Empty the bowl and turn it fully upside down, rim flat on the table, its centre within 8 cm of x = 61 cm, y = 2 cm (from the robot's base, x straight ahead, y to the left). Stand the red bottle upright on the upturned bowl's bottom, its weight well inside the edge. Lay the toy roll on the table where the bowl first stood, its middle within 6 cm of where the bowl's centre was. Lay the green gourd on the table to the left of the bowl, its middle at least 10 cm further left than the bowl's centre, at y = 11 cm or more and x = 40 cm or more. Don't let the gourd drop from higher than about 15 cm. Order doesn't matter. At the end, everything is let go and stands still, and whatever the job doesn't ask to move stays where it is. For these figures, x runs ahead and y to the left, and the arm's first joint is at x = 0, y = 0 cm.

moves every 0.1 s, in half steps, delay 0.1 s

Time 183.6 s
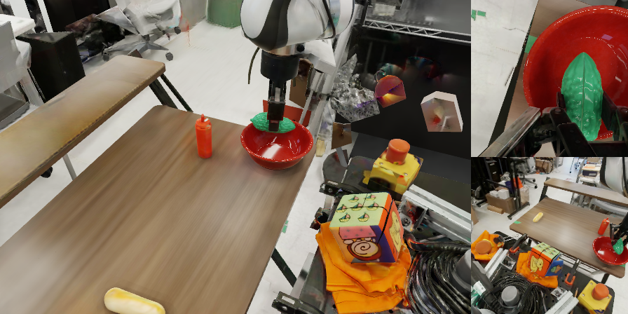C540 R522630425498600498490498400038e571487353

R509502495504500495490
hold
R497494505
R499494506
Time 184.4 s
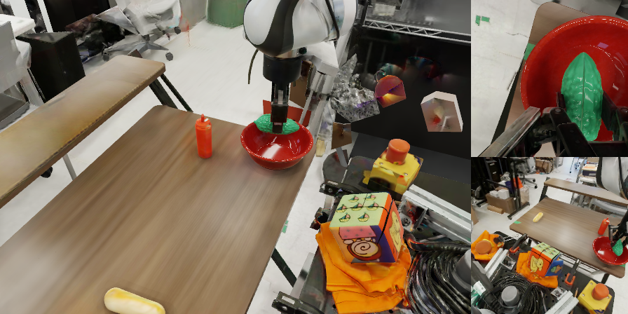C540 R524630424500600500491500400038e571486351

hold
R486484473500506500490
R474466445500512500490
R464466420500516500490
R460470405500516500490
R463478402500518500490
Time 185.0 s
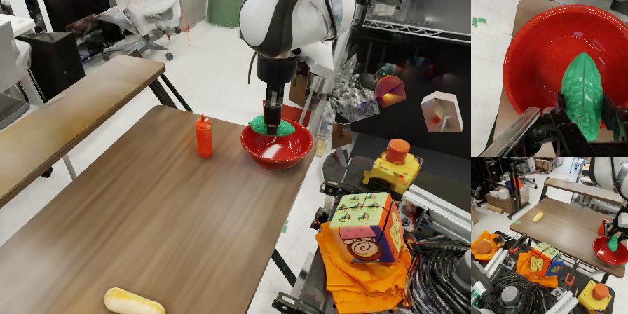C540 R519628417500600500485500401038e571484348

R480488432500512500490
R483494438500512500490
R482498438500514500490
R475500428500516500490
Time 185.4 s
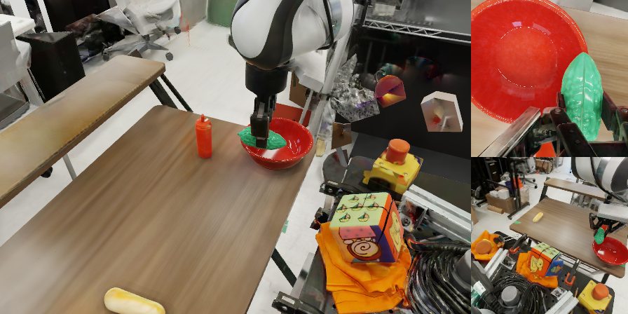C540 R514626404500600500478500402038e571480342

R479498443500512500490
R474498438500512500490
R472498435500514500490
R470498425502516501490
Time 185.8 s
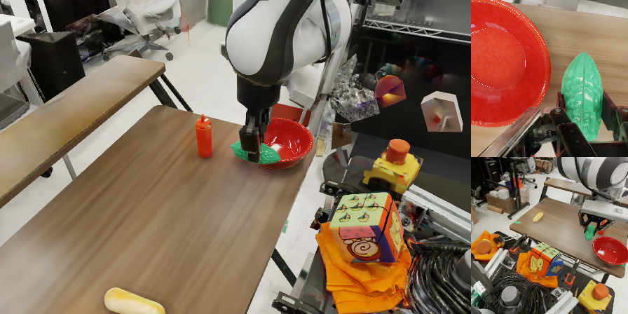C540 R510627394500600499472499404038e571479338

R476498444502512501490
R474498438500512500490
R474498436500514500490
R469498427500516500490
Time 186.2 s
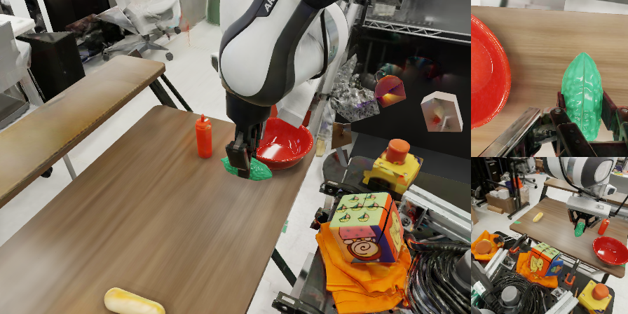C540 R506627384500600500465500406038e570478333

R474498443500512500490
R472498439500512500490
R471498437500514500490
R465498427500516500490
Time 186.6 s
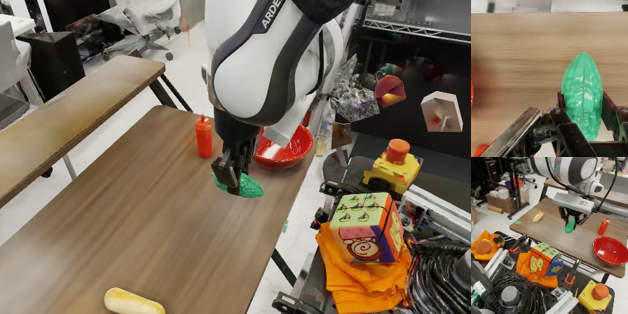C540 R501627373500600500459500409038e569478330

R472498444500512500490
R470498439500512500490
R469500436500512500490
R465500425502516501490
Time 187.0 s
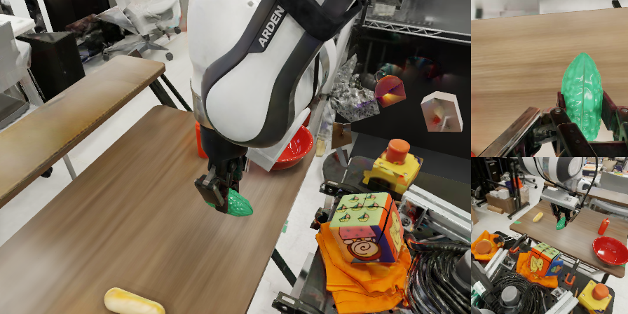C540 R497627363500600500453500412038e568478326

R473500442500512500490
R470506439500512500490
R469510436500512500490
R463514426500514500490
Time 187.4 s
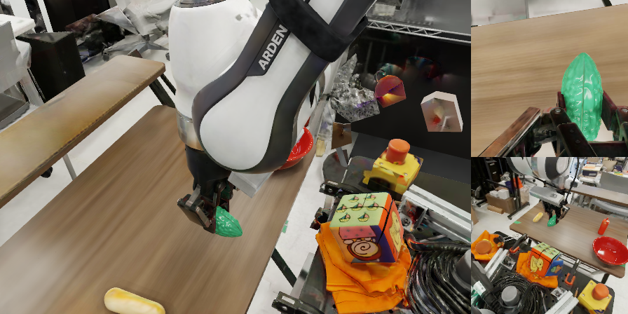C540 R493627352500600500448500415038e567478322

R469516445500512500490
R466534446500510500490
R467548453500510500490
R465558454501510498490
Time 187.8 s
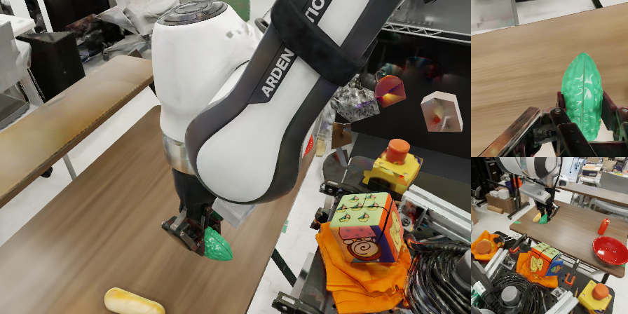C540 R490628342499600500443500418038e566478318

R465558458499510497490
R464560469498508499490
R467556481498506499490
R472554489
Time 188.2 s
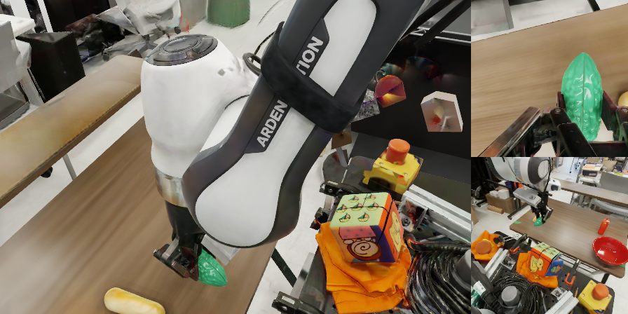C540 R488634336500600501441501419038e561482316

R475548492
R475544492
R475538492
R477538493
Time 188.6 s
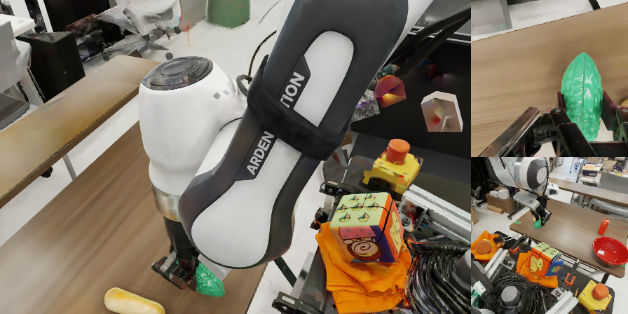C540 R487639335500600501441501420038e557485315

R480536495
R481538497
R481532497
R481528497
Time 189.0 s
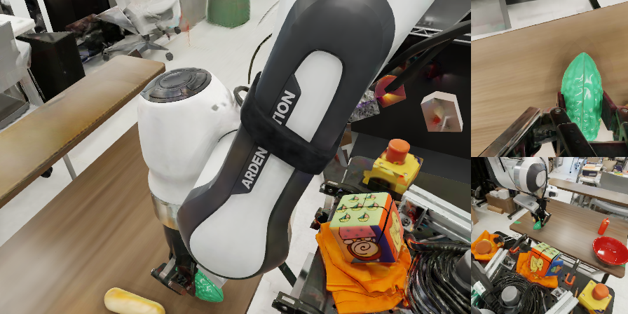C540 R486641334500600502440501420038e556486315

R481522497
R481518497
R483518498
R483518498
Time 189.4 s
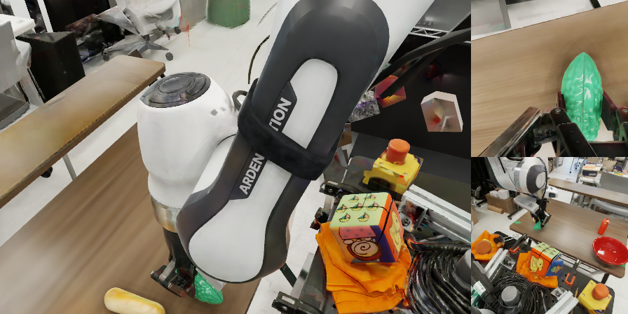C540 R486642334500600502440501420038e555487315

R487518500496502500533
R490514502498500499533
R496508503498498499533
R499502502500498500525
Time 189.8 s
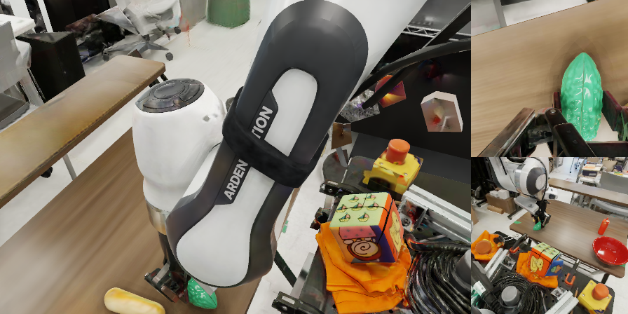C540 R484645334500600500438500421050e553489315

R502498501500498500516
R503494499500498500506
R503494499
R503494499
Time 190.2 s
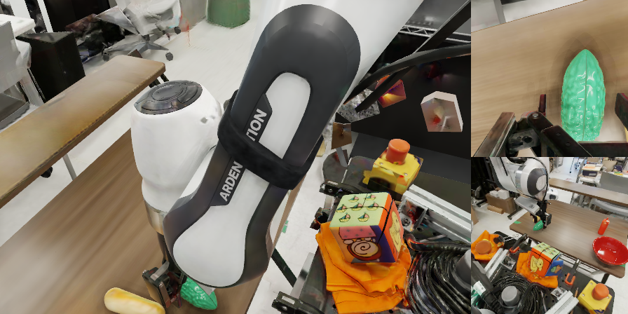C540 R484645334500600500439500421071e552490315

R503494499
R503494499
R503494499
R503494499
R503494499
R504496497
R505496498
R505498498
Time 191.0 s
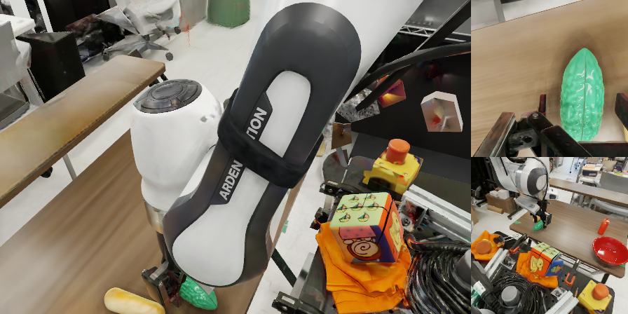C540 R483645334500600500439500421070e552490315

R505498498
R507500499
R507500499
R505500498
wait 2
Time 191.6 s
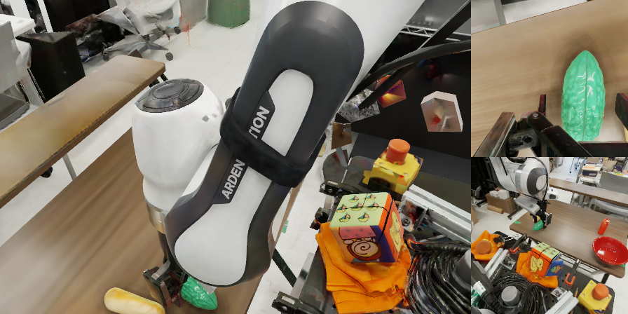C540 R484645334500600500439500421070e553489315

hold
hold
R501468507501500498478
R504438515504502497478
R513428542508502493480
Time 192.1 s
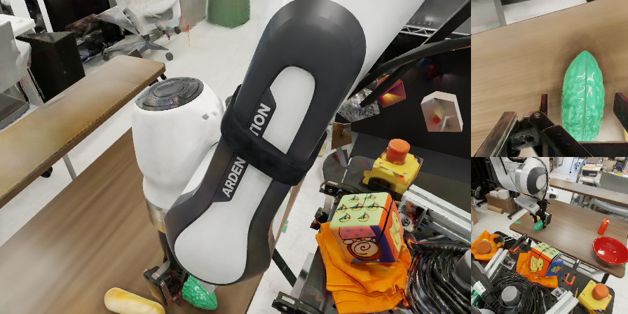C540 R484643334500600500439500421063e554488315

R522428564514504489491
R529442577516506486500
R532458585519508485500
R532468589520508486500
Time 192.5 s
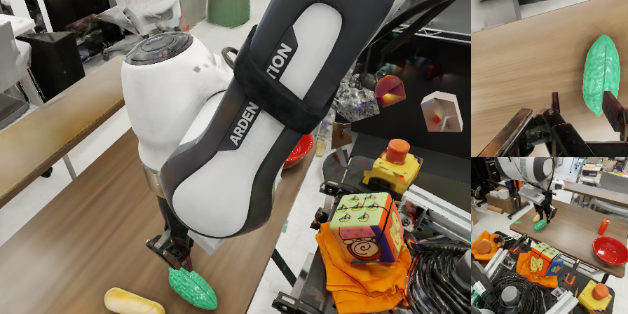C540 R487633343505600504439507421048e559483315

R528474589520508486500
R524478592523508485500
R520480595523508485500
R513480596523508485500
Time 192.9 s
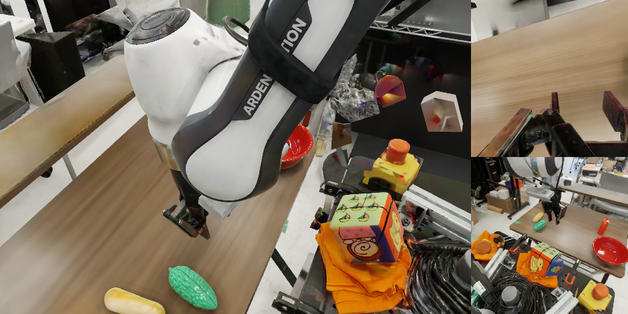C540 R493629356514598512438518424049e561482315

R512484599523508485500
R512490604526508484500
R509496605526506484500
R507504608528506485500
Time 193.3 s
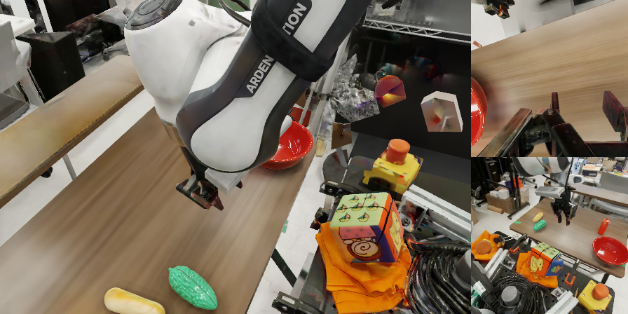C540 R498626368522596519437528427049e561482316

R506508610528506483500
R506510610528506483500
R504512609528504483500
R501512603528504485500
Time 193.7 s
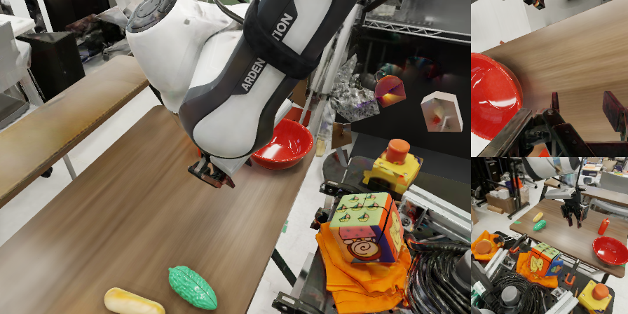C540 R503626381529592526438539432049e557485317

R499512593525504485500
R495510582521504488500
R491510569520502490500
R488508561517502493500
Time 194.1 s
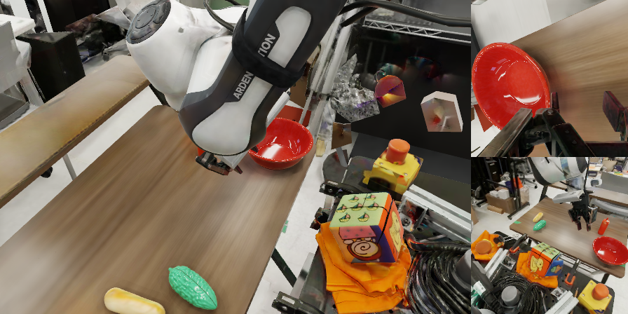C540 R506626391536588532439548436049e553489317

R488508556517500493500
R488506552516500494500
R489506550516500494500
R488506548513502495500
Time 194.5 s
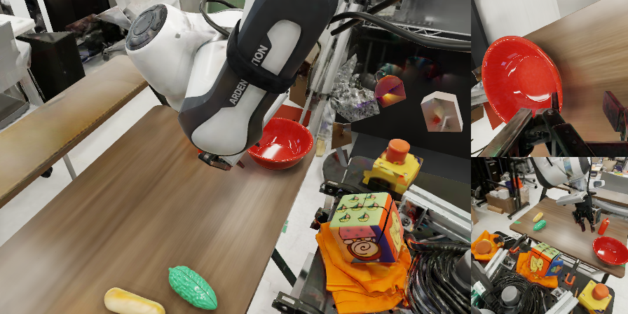C540 R507627396538586535441552438049e551491317

R486504547513502495500
R486504547513502495500
R486504542513500495500
R484504537512500497500
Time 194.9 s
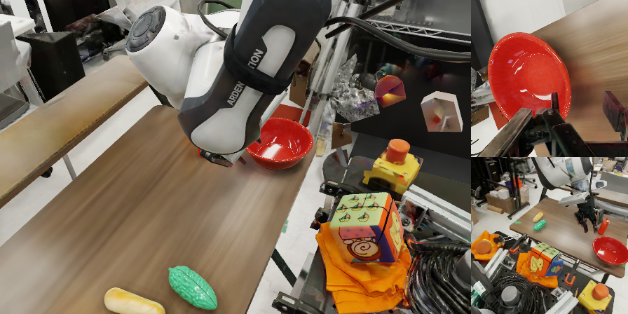C540 R508627399540584536441554440049e550492317

R483506530512500499500
R482504527510500498500
R482504527510498498500
R482504527510498498500
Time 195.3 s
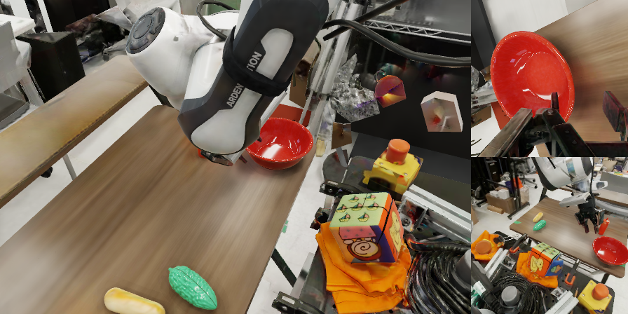C540 R508627400541584537441555441049e549493317

R484504523507500499500
R488506514
R494504508
hold
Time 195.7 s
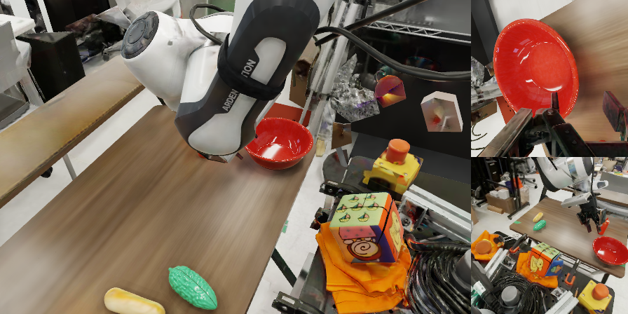C540 R507628403541582540442557442049e547495318

R500500496
R501498494
R501498494
R501498494
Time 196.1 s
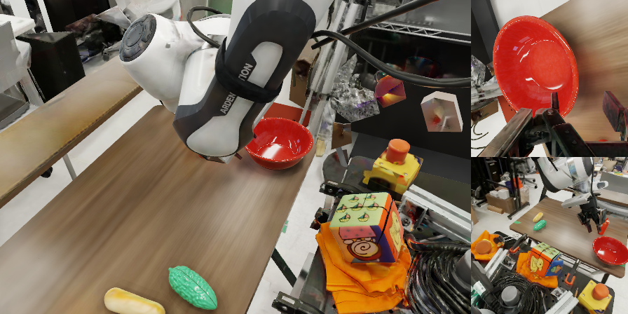C540 R506628404541582540442558443049e547496318

R502498496
R502496496
R502496496
R502496496
R502496496
R512516503
R522530511
R525536512
R525544517
R517546520
R514546520
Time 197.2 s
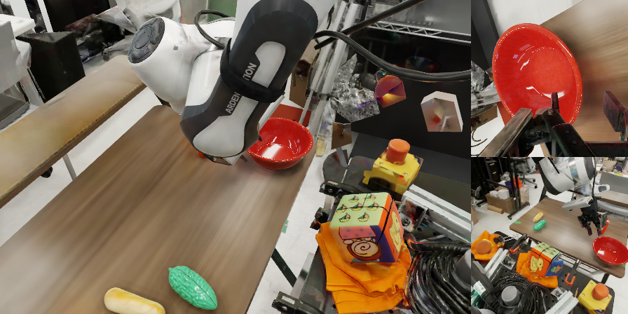C540 R510631404542582538441557443049e547497320

R509540518504496502500
R507536517504494502500
R506534514504496502500
R506532514
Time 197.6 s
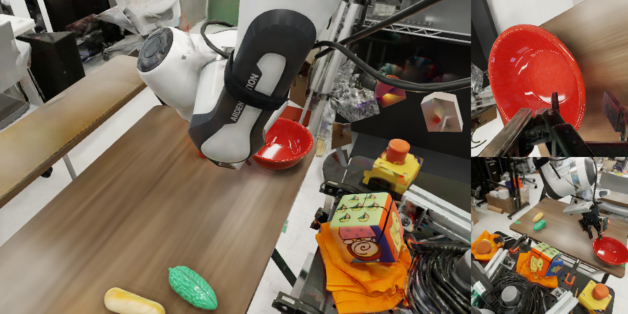C540 R511634406542582538441557443049e545498321

R507532517
R507534517
R506528516
R503524512
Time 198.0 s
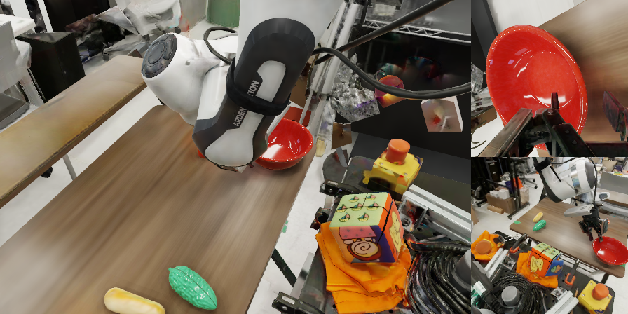C540 R513637407543582538441557443049e545500321

R499520511
R498518508
R498518508
R501516507
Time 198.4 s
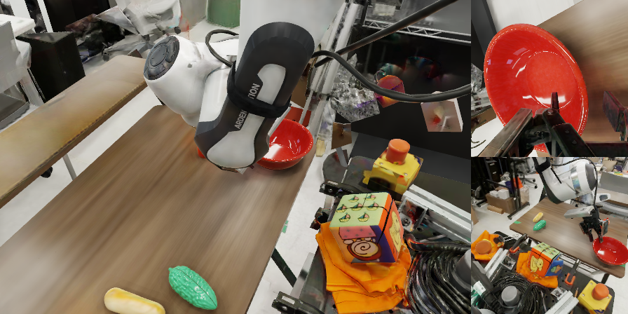C540 R512638407542582539441557443049e544501322

R504510506502498501460
R502504505502498501460
R500498504502500501460
R501494503500500500464
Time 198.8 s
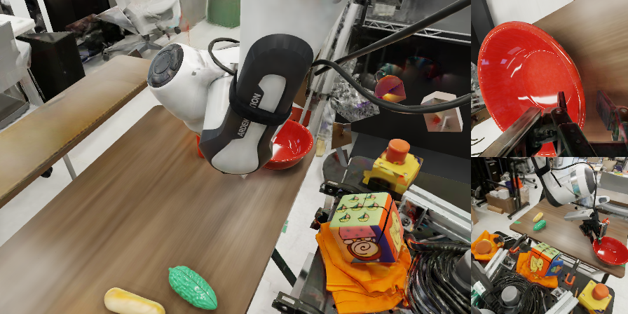C540 R513640408541582540442557442031e543502321

R500494500500500500474
R499496497500500500484
R499496497500500500492
R499496497500500500492
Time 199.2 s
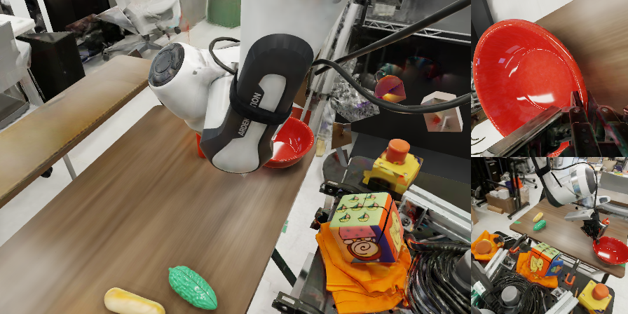C540 R513640409541582540441557443008e543502322

R499496497500500500492
R499496497
R499496497
R501496498
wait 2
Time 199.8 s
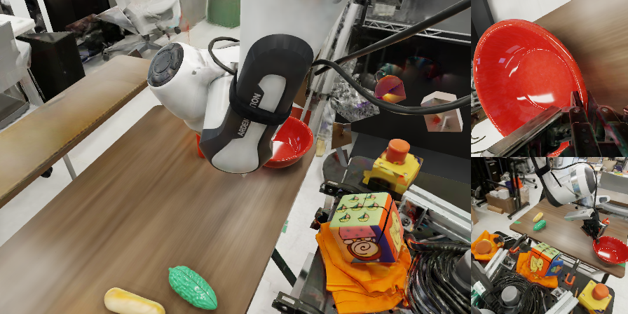C540 R512640408541582541442558443008e543502321

R504500497
R502500496
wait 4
R503488495493500505492
R506476492488500512492
R503458484476500522492
R500442478466498532492
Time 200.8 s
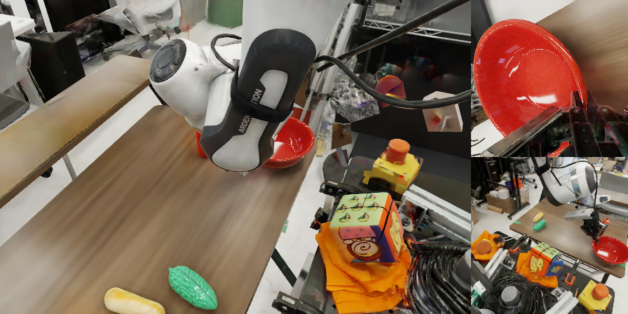C540 R513638407539583539440555442008e545500322

R489432468461498539492
R477426455457496543492
R461430443457496543492
R450436433458496544492
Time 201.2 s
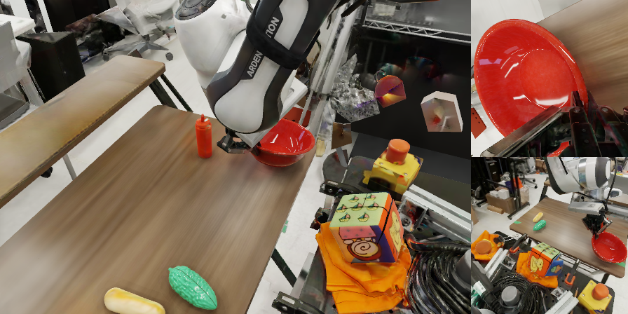C540 R511631403525594523432533435008e555489328

R439446430461496543492
R434456430464496542492
R449470450473496532492
R449476455477496529492
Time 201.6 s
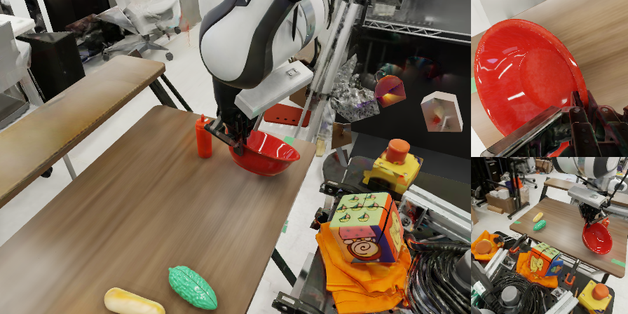C540 R502623392504600502427504431008e566480333

R445478453476496531492
R450482460478496527492
R444480459477496529492
R441478458474498530492
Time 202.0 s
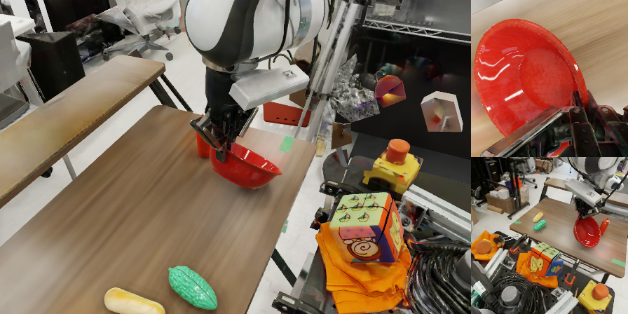C540 R494620384490599489428485432008e570479335

R446480465478498527492
R440476464475498528492
R431472459472498531492
R440476468474498525492
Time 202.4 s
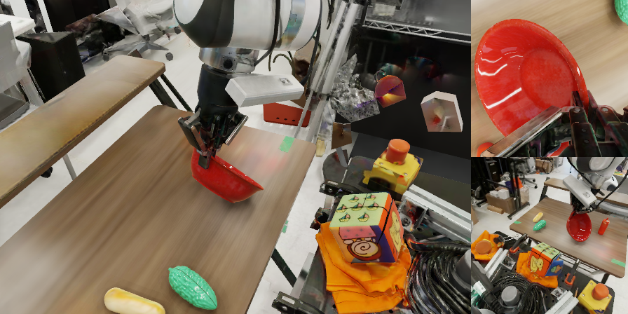C540 R487617376477595478432468435008e572478336

R437470469473496529492
R432468467468496533492
R427466467464498538492
R427468471462498541492
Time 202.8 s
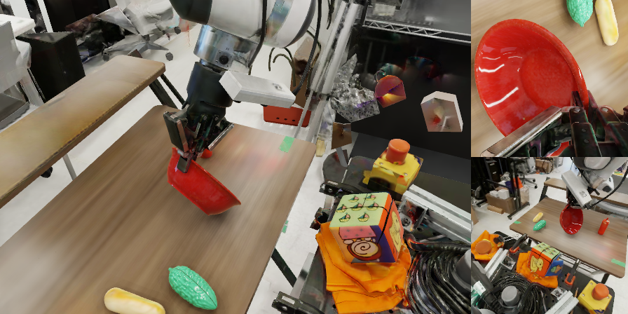C540 R478612368464586465438449440008e572478338

R431478482460498541492
R436488491459498542492
R444500501459500542492
R450508511461500543492
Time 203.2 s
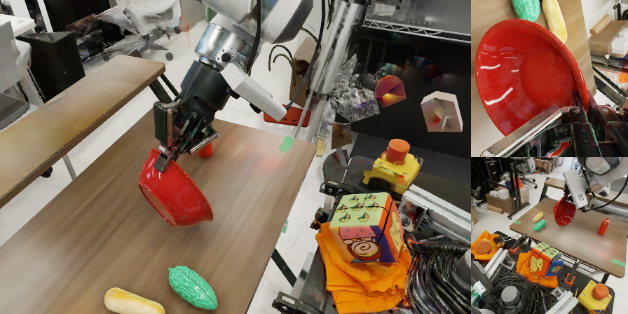C540 R471607362449569449450428452008e573480343

R460516523461500543492
R466518532458500544492
R476524544458502544492
R483528554458502544492
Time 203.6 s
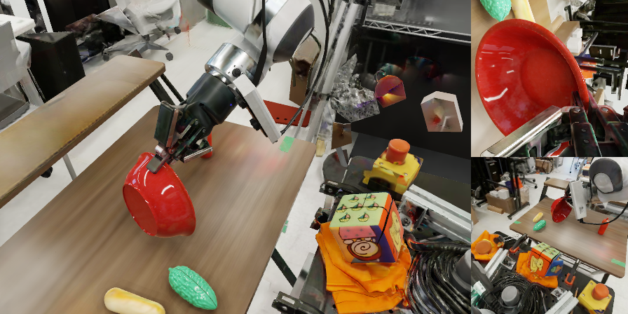C540 R468608362438547437466412468008e571487353

R492530558461502543492
R495530555465502539492
R496526549471502532492
R491520540478502527492
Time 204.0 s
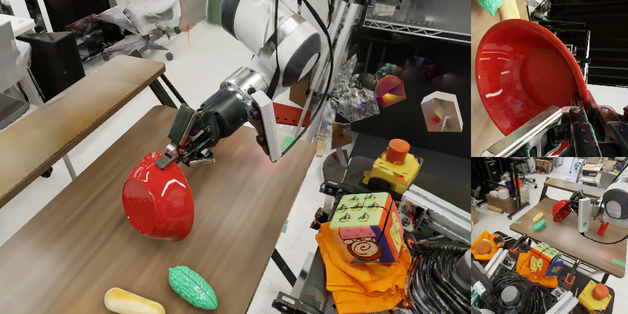C540 R470611368431524431483403484008e570498366

R490514533482502523492
R492510530484502519492
R496508527485502517492
R500510527485502517492
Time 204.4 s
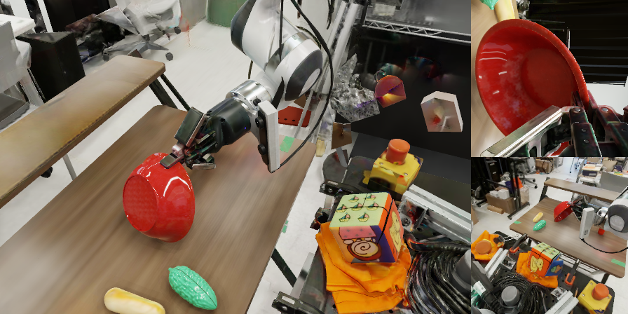C540 R471613371430512430491401492008e570506372

R502512528485502517492
R504512529485502517492
R501512525488502514492
R499510520490502511492
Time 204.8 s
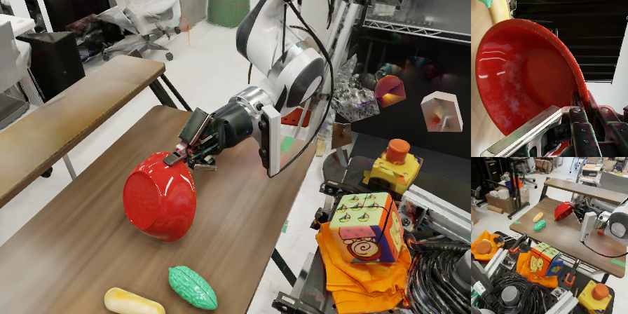C540 R472614373429505430496400497008e571511375

R497508516494502508492
R496504513495502506492
R497502512495500506492
R497502512495502506492
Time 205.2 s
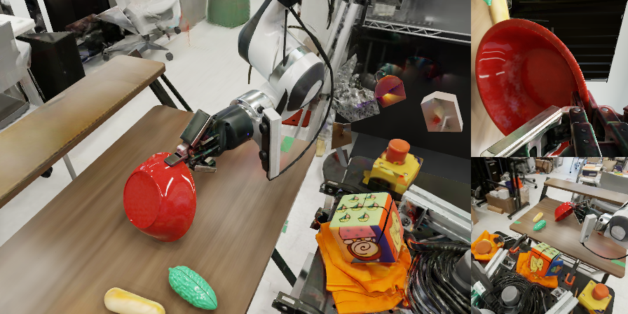C540 R472614373429503430498400498008e571513377

R498504513496502505492
R502506510
R502506505
hold
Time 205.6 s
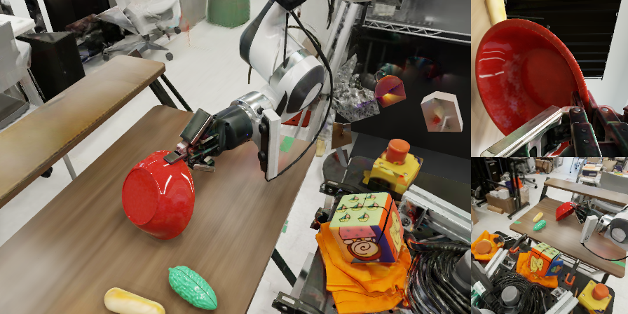C540 R472615375428500431500400501008e572515378

R500500496
R501498494
R500498496
R502500496
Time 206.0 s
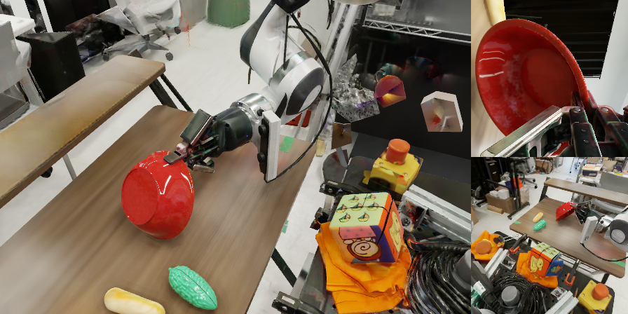C540 R471615375428499431501400501008e572516379

R504500497
R504500497
R504500497
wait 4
R507502504503500499514
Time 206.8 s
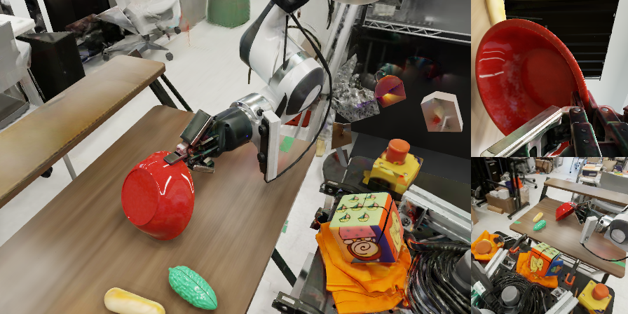C540 R472615375428499431500400501008e572516379

R511504510504500497508
R521510517512500488524
R526516524519500480522
R532530527527500471531
